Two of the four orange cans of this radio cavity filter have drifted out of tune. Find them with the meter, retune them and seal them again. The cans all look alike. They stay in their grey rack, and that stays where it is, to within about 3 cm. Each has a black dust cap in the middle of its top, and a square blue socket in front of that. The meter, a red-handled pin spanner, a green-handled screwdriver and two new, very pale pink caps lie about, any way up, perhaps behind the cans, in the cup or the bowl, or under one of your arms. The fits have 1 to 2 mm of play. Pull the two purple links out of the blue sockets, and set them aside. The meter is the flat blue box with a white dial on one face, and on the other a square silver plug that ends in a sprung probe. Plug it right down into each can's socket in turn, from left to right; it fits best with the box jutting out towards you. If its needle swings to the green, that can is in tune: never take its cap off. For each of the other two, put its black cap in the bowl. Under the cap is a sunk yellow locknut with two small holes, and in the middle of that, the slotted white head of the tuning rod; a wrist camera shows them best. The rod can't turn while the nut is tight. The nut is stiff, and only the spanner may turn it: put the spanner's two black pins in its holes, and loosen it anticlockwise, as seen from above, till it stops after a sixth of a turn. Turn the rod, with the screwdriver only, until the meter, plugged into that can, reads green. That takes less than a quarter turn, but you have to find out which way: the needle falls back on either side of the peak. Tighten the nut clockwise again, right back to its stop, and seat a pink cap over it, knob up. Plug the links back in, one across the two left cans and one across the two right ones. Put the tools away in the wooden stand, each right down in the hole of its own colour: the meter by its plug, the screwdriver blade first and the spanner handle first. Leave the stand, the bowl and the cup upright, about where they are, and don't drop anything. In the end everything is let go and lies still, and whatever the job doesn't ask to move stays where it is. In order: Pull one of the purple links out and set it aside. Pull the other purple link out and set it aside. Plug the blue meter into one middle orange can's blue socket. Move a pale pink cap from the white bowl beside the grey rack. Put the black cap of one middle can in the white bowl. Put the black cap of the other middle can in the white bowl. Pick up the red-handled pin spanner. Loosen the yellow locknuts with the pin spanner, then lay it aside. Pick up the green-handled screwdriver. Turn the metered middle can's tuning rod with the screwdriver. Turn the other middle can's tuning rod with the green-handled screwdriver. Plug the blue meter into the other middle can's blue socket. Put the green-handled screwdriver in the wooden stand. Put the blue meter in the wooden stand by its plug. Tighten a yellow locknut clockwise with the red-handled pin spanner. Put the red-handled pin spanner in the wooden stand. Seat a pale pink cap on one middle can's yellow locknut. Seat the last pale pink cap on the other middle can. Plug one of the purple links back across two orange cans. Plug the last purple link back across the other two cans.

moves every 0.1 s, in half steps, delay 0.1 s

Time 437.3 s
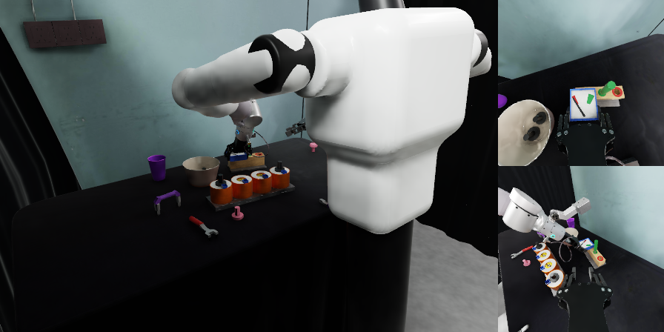C522 R536588541412547507511505599034e655523496 L492614548482580558596501528064e477532441

L502514501
L500510500
hold
hold
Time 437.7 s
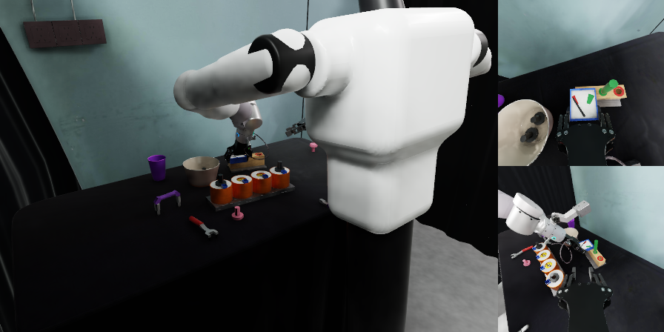C522 R536588541412547507511505599034e655523496 L492616548482580558596501528064e478533441

hold
L502500501502500501514
L502500501502500501509
L501500498500500500507
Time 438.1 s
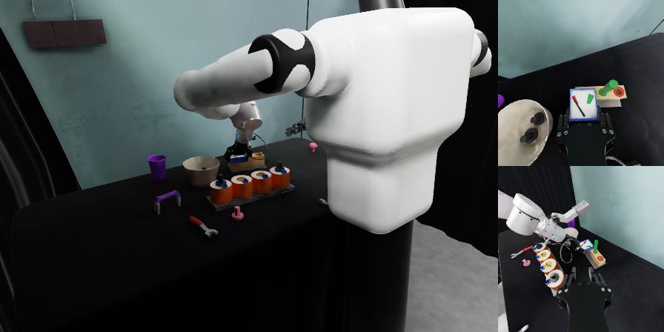C522 R536588541412547507511505599034e655523496 L492616548482579558596501529067e478533441

hold
hold
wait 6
L503486490
L507472481
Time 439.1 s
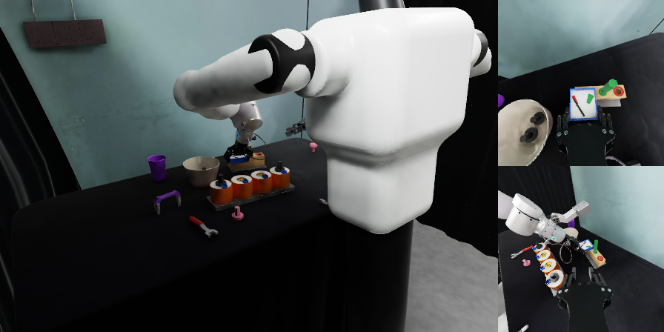C522 R536588541412547507511505599034e655523496 L492616547482579558596501529071e477532440

L509454473500502500500
L511444465499504502500
L502448461495516509500
L496456460492528516500e462468474
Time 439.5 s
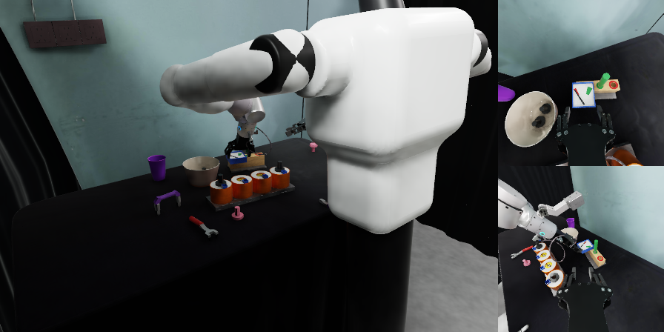C522 R536588541412547507511505599034e655523496 L494608541482580557597503526071e471528436

L485460459490530520500e465466476
L487464460488530519500
L486466461487532520500
L487470460488532519500
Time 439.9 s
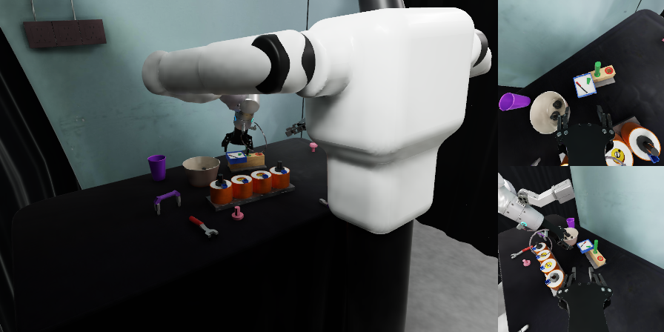C522 R536588541412547507511505599034e655523496 L492601532483583554598518503071e464521431

L487474460488532519460
L485476459488532519460
L487480460488532519472
L485482459488532519491
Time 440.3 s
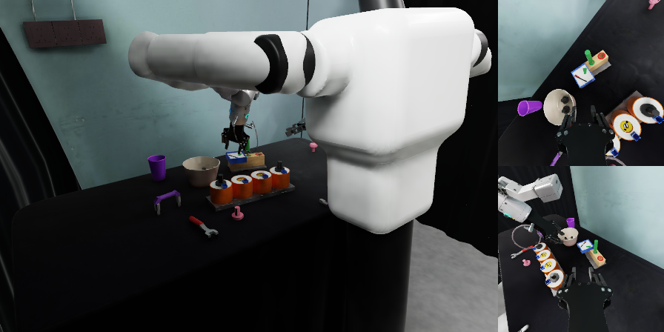C522 R536588541412547507511505599034e655523496 L490596523484585550593530478036e460512427

L486486457487532516500
L486486457487532516500
L486488457487532516500
L486490457487532516500
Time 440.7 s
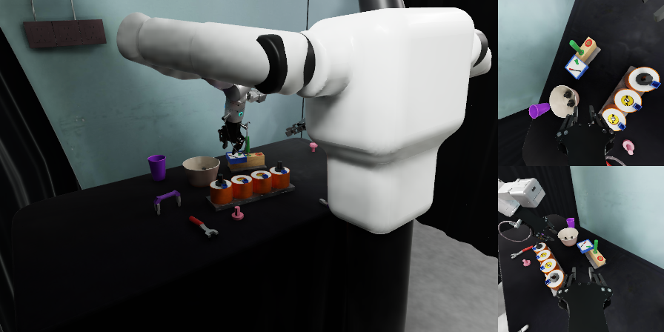C522 R536588541412547507511505599034e655523496 L487593513486588545578538451032e457503422

L484492456489532517500
L484494456489534517500
L485496454487534516500
L484494456488532514500
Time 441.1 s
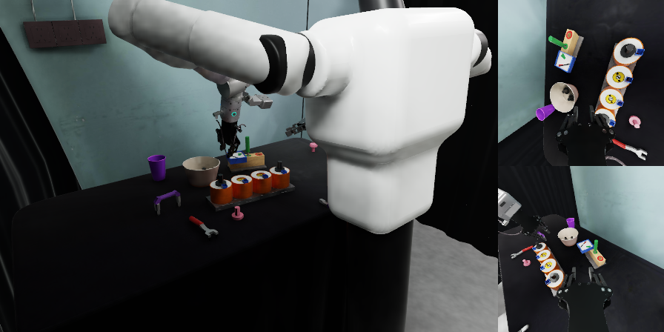C522 R536588541412547507511505599034e655523496 L485593505487590542561541432032e456495419

L484496456488532514500
L483498458488534514500
L484500456488534514500
L484500456488534514500e493484474
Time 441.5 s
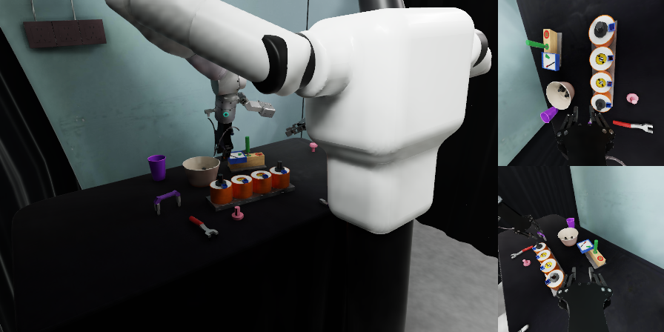C522 R536588541412547507511505599034e655523496 L482593496487592537538539416032e457486415

L487504455486534513500e488496471
L489508456488532510500
L489508456488534510500
L485508454487534512500
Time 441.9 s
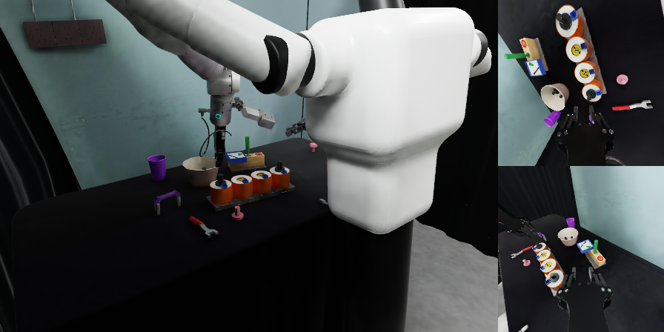C522 R536588541412547507511505599034e655523496 L480594487488594533511534407032e456483410

L483510453489534512500e484506469
L485514454487536512500e478518464
L492518453487534507500
L490518454489534508500
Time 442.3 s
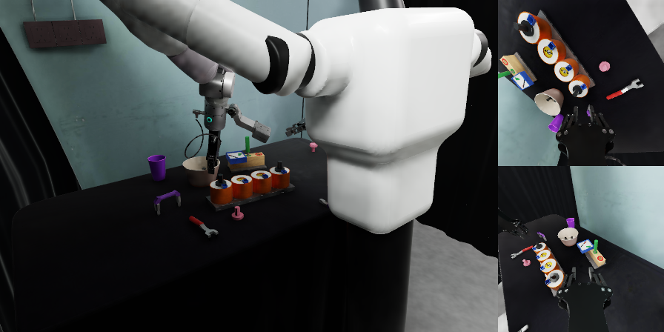C522 R536588541412547507511505599034e655523496 L477597477488595528480525405032e454482404

L486518453488534510500e486512470
L483518453487534509500e481522468
L491524455488534505500
L488526453487534507500
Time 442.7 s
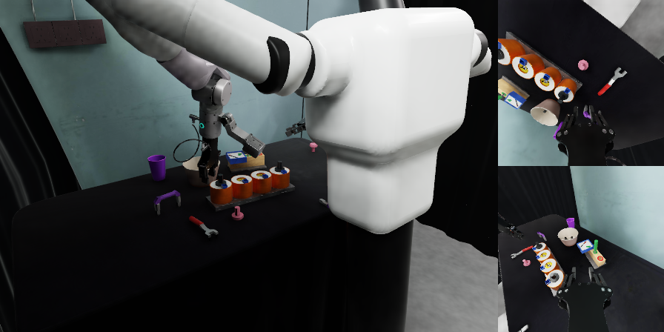C522 R536588541412547507511505599034e655523496 L475600469489597523457516411032e452484399

L486528453487534507500e481532468
L488532453487534507500e478542464
L492538453488534505500
L491540455489534504500
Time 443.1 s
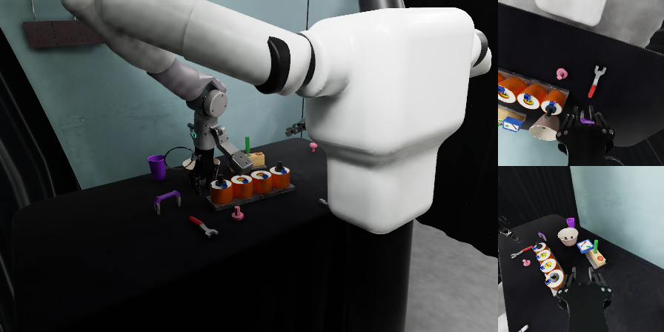C522 R536588541412547507511505599034e655523496 L472606460488598518434506425032e449489394

L493526470492520503500e486536475
L495526479495512502500
L493530487496514503500
L491532482495512502500e491536487
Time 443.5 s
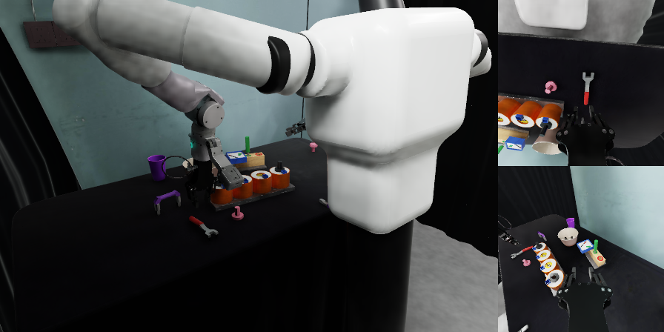C522 R536588541412547507511505599034e655523496 L471612455489598516423501437032e447495390

L492526485495510502500e490542479
L497514492
L496512498
L495514502e496532487
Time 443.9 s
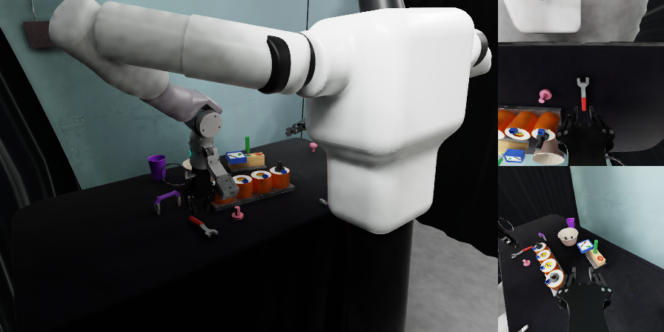C522 R536588541412547507511505599034e655523496 L470616453489598514419499441032e446501388

L494516504e495540484
L497518501
L496516500
L495514502e498530490
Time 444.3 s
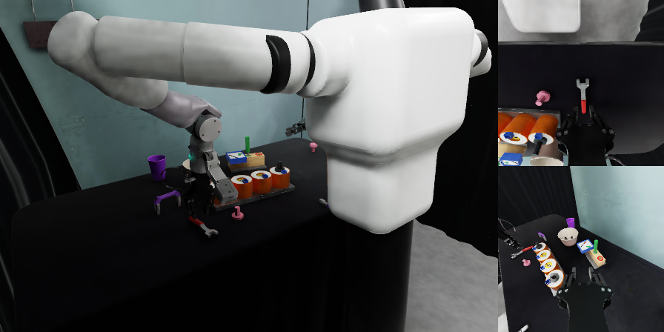C522 R536588541412547507511505599034e655523496 L469619453489598514419499441032e445506387

L496508503e497528487
L498506499
hold
L496500500
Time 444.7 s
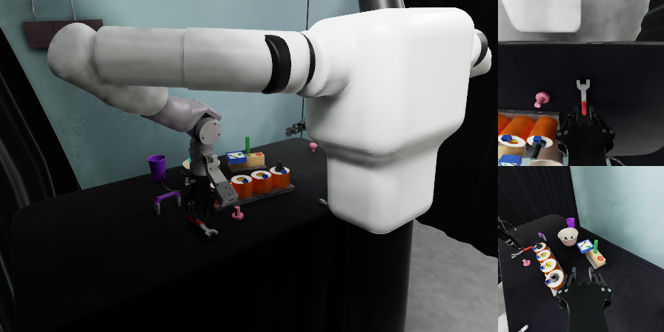C522 R536588541412547507511505599034e655523496 L470620453489598514419499441032e445509386

L496500500
L496500500
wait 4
L499512502
L498520504
L500522504
L501520503e499526497
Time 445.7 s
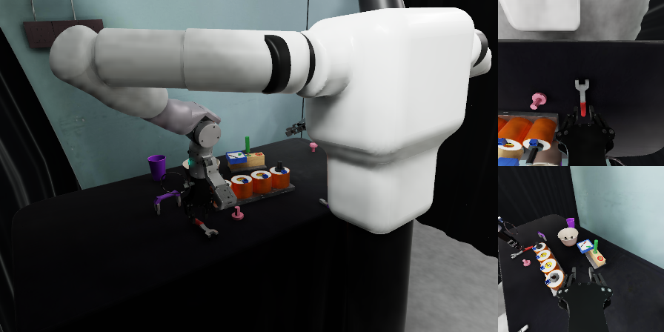C522 R536588541412547507511505599034e655523496 L468623454488598514419499441032e445511386

L502518501e499528493
L503516499
L500514500
L500514504
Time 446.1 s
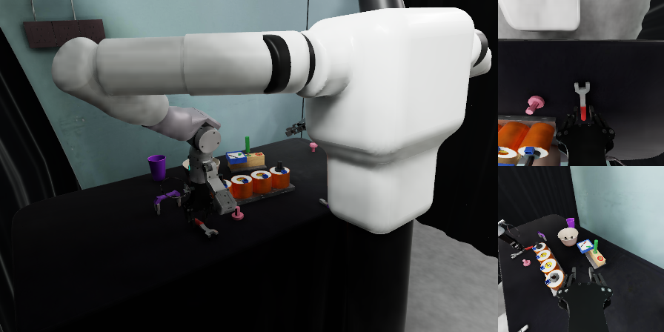C522 R536588541412547507511505599034e655523496 L468626454488598513419499441032e445514386

L503510504
L504504502
hold
L503500504501502498468
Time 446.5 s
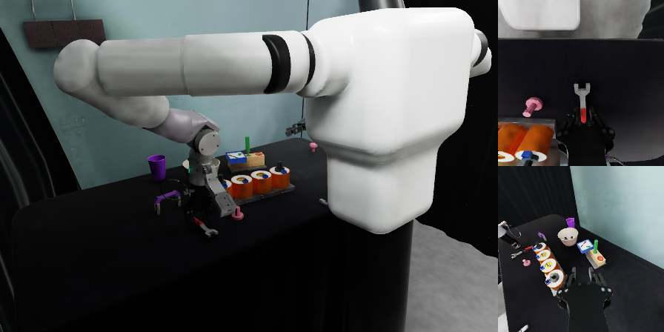C522 R536588541412547507511505599034e655523496 L468627454488598513419498441032e445515387

L504500502501502498468
L500500500500500500481
L500500500500500500487
L500500500500500500487
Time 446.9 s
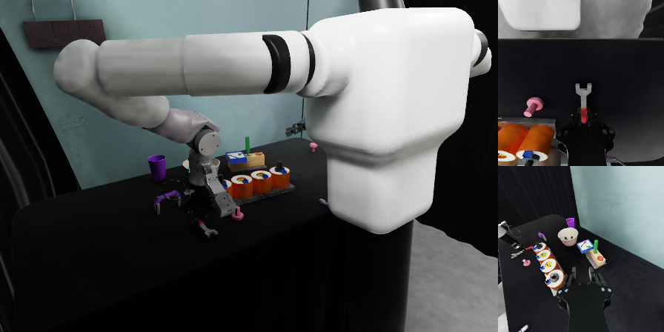C522 R536588541412547507511505599034e655523496 L468627454489598514419499441014e445514387

L500500500500500500487
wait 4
L500478500
L500456500
L503430513
L505414525502496501490
L509410556505490503490
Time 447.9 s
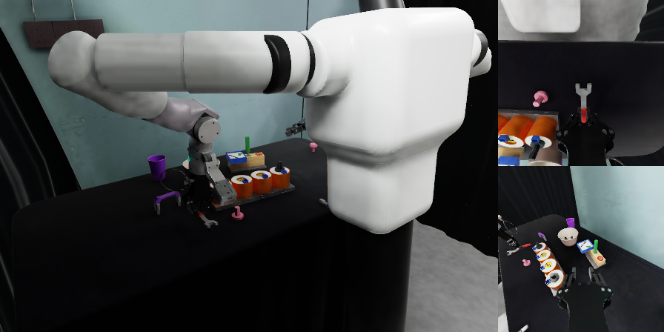C522 R536588541412547507511505599034e655523496 L469618454489599512420498440014e445511386

L516414580506486505490
L518434583508488506490
L515454577506490505490
L513464567504490505490
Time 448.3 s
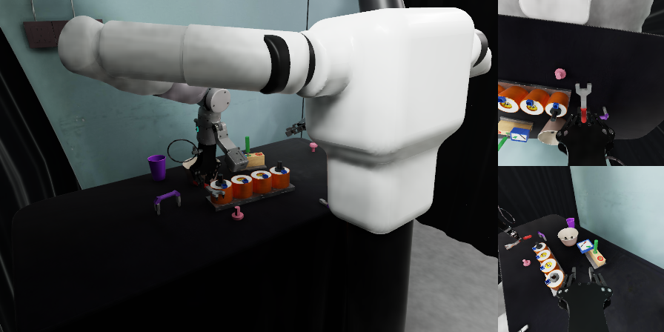C522 R536588541412547507511505599034e655523496 L472604468485598514426498433014e446506394

L509472549505494503490
L511480548504492502490
L512484560503488504490e523472565
L518482574504488505490e531468576
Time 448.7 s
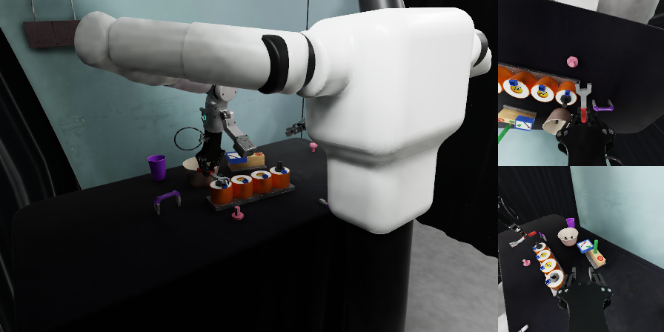C522 R536588541412547507511505599034e655523496 L475599478482597515431498428014e448504403

L506484550504492505490
L509496549504492505490
L514504561504488505490
L523506570504488502490e542490573
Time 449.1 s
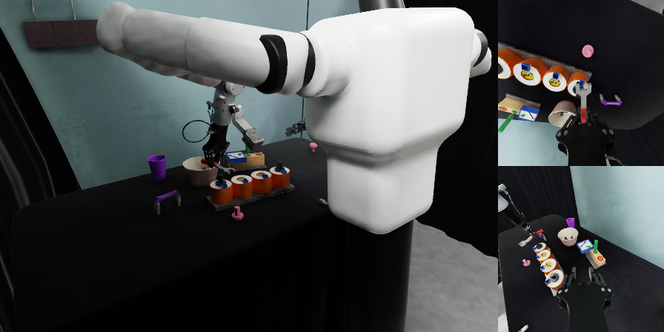C522 R536588541412547507511505599034e655523496 L477597490478596516437498423014e453501415

L514506547502492501490e535482551
L504510540504494505490
L504520536503492504490
L511526532502494501490
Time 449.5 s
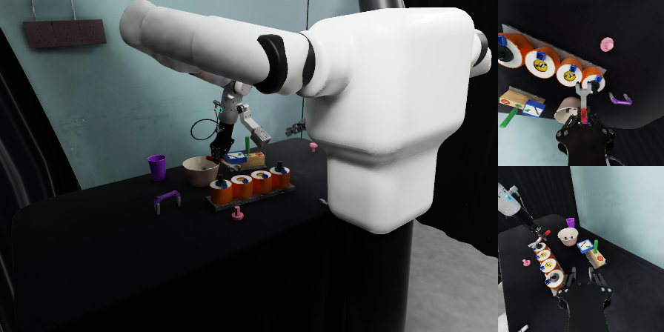C522 R536588541412547507511505599034e655523496 L479599500475595517442499419014e459500426

L509522527502494501490e527500531
L507516522e524494528
L502508519
L502506514502498501490
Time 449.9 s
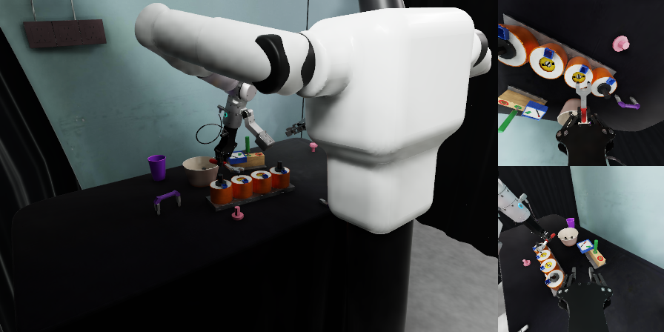C522 R536588541412547507511505599034e655523496 L481603506474595517445499417014e464502432

L504512506
L501516503
L499516502e511498510
L502516501e511496510
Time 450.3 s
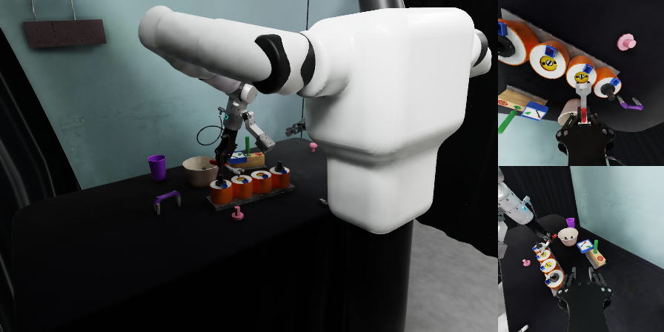C522 R536588541412547507511505599034e655523496 L481606506474595517445500416014e465503433

L498506504
hold
hold
hold
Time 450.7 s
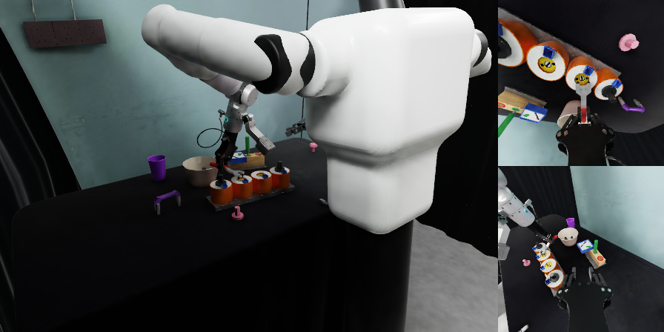C522 R536588541412547507511505599034e655523496 L481607506473595517445500416014e466502434

hold
L502502501500496500490
L503506499500494500490
L501504498
hold
L500504500
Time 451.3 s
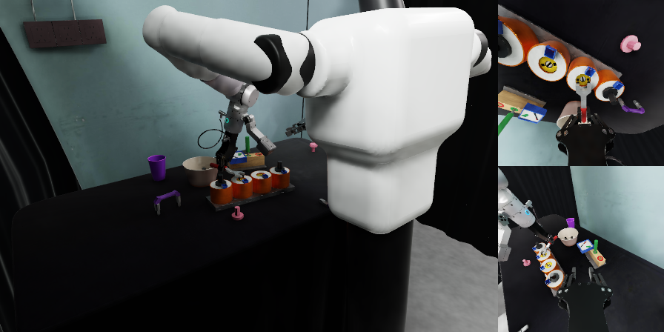C522 R536588541412547507511505599034e655523496 L481608506473595516447500415014e467503435

L500508500
L501512498
L500514500
L500512500
L500508500
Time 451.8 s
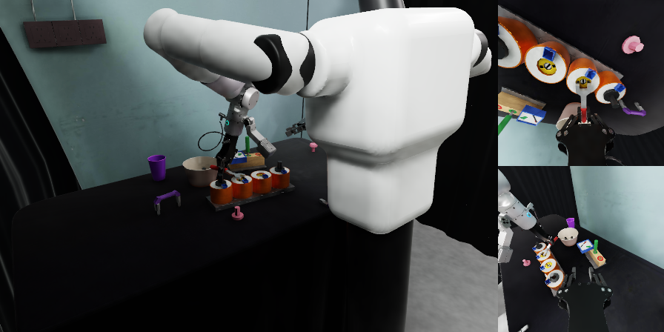C522 R536588541412547507511505599034e655523496 L482610506473595516447500415014e467504435

L498504499
hold
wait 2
L502502505500508500490
L508500511500518500490
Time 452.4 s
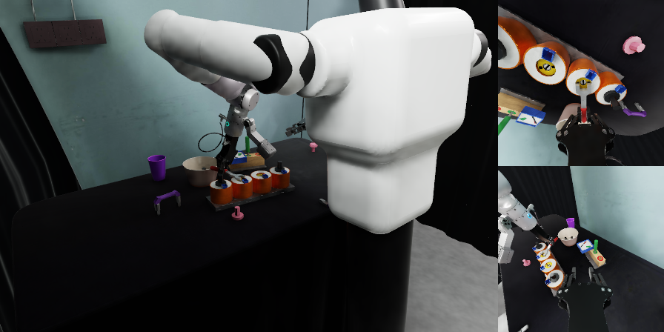C522 R536588541412547507511505599034e655523496 L482610507473595517446500416014e467504435

L511500514500530500490
L515500519500538500490
L518500518500538500490
L519500516500538500490
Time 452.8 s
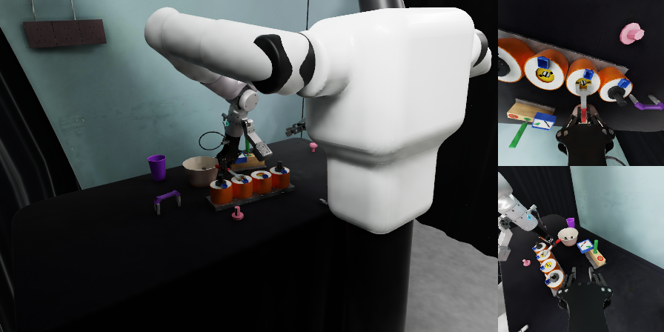C522 R536588541412547507511505599034e655523496 L485611510479595523426500433014e467503435

L520498514500538500490e496506495
L520498514500538500490e494510495
L521500511500536500490
L521500511500536500490
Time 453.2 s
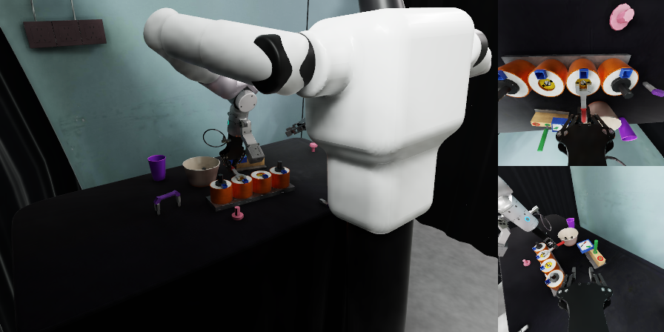C522 R536588541412547507511505599034e655523496 L489611513485595528412500453014e467504435

L522500509500538500490
L523498507500538500490
L522498505500536500490e496506498
L521498504500532500490e495510497
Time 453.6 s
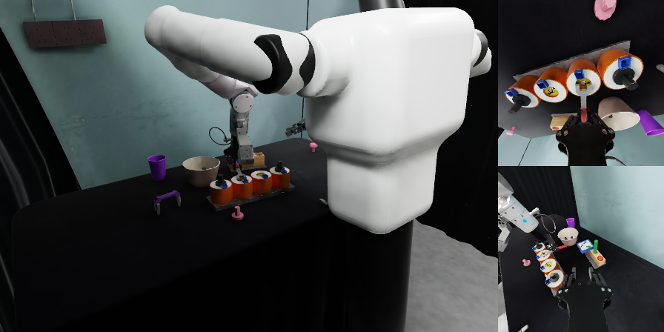C522 R536588541412547507511505599034e655523496 L494611515494595531402500480014e467503435

L514500503500520500490
L511500501500518500490
L513500500500522500490
L513500500500522500490
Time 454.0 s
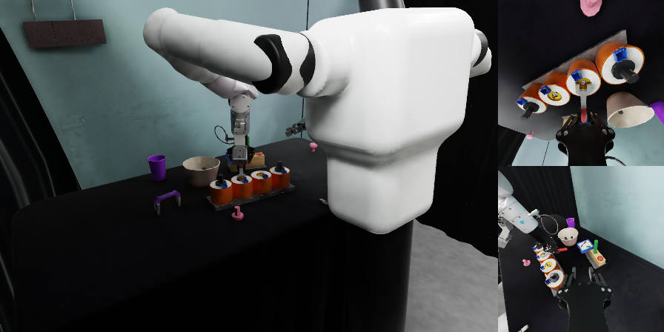C522 R536588541412547507511505599034e655523496 L497611515499595532400500498014e467504435

L511498501500516500490
L509498500500512500490
L509500500500514500490e496510498
L507500499499510502490e495510497
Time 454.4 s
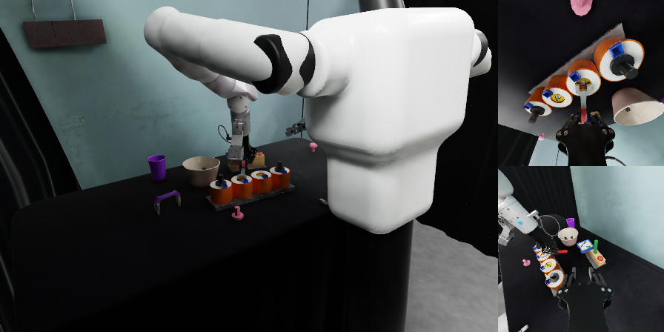C522 R536588541412547507511505599034e655523496 L499611515503595532401499512014e467503435

L504500500
L504498500
L504498500
L504498500
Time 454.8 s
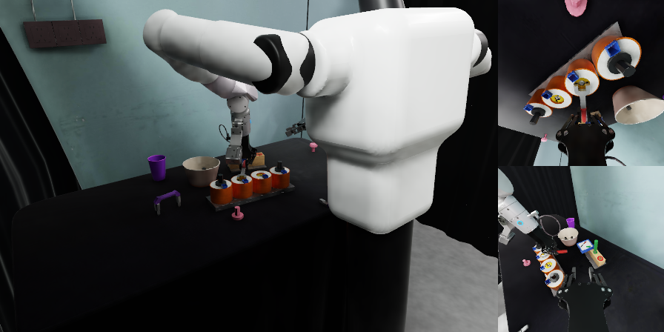C522 R536588541412547507511505599034e655523496 L499611515503595531401499513014e466504435

L504498500
L504498500
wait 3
L495500502501486498490
L486500502501474498490
L487500503500484500490
L495502502
L496498500
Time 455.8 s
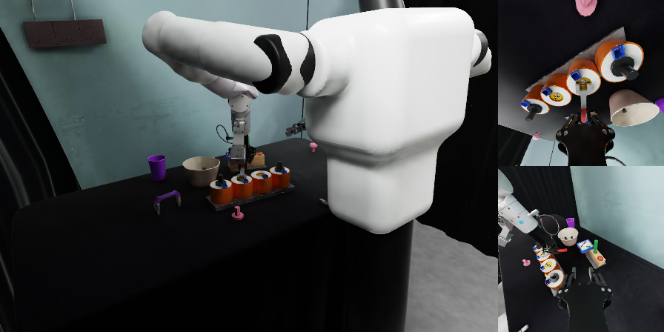C522 R536588541412547507511505599034e655523496 L498610515501595531400500502014e466505434

L496496500
L496492500
L497490501
L497490501
L496494500
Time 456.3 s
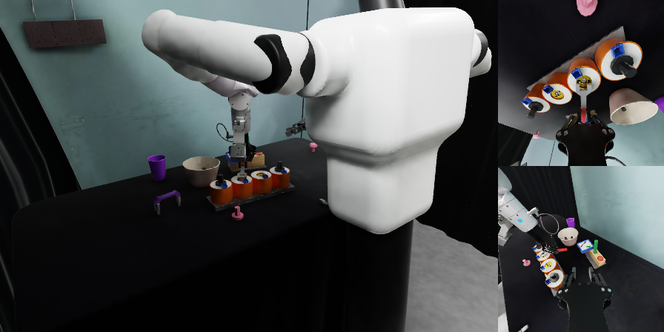C522 R536588541412547507511505599034e655523496 L498609515501595531400500502014e466504434

L492480498
L492464498
L487462503504490502490
L487466503506482501490
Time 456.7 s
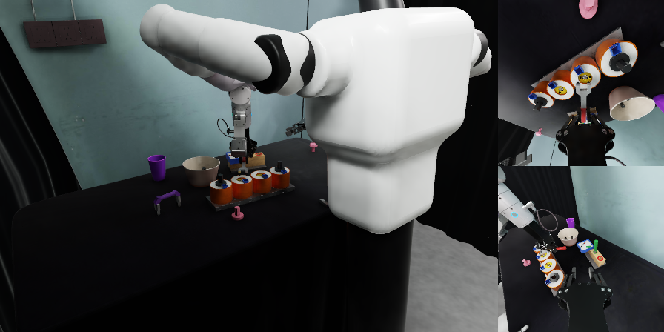C522 R536588541412547507511505599034e655523496 L499603515501595532400501499014e465502433

L490484502507474499490
L490498502508466497490
L492506498506464496490
L494508495503464495490
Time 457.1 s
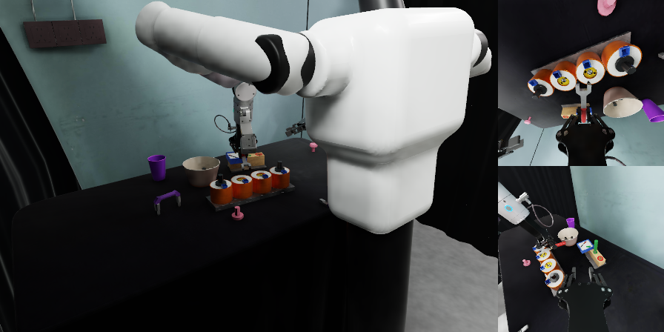C522 R536588541412547507511505599034e655523496 L498601516496593536402504481014e464501432

L493508496499462497490
L492508498496462498490
L496506500496464500490e509524513
L491506500495462502490e512524515
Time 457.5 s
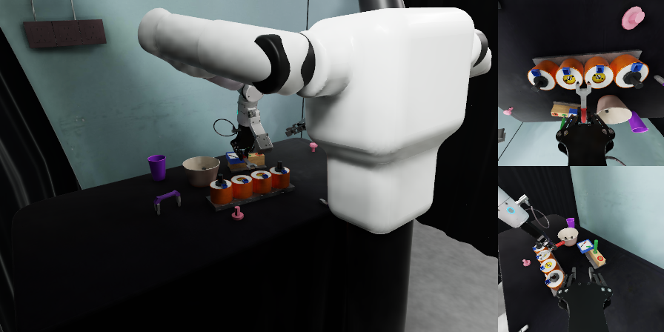C522 R536588541412547507511505599034e655523496 L498602515488594533413506452014e465504433

L496506500495462502490
L494506499494464504490
L494504499495464506490
L493504501494462508490
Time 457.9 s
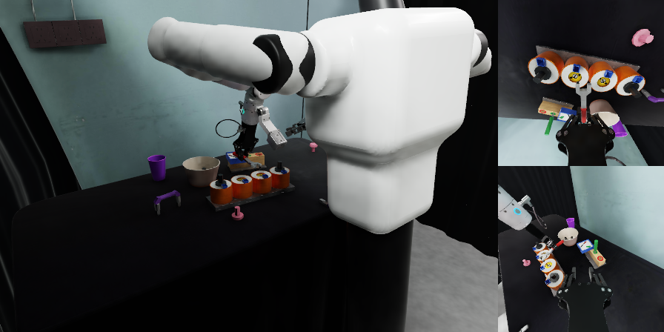C522 R536588541412547507511505599034e655523496 L498602515480595526426503432014e469507437

L496510500495466506490
L494516499495468506490e537498528
L492518498495482504490e528492521
L487512503499496506490
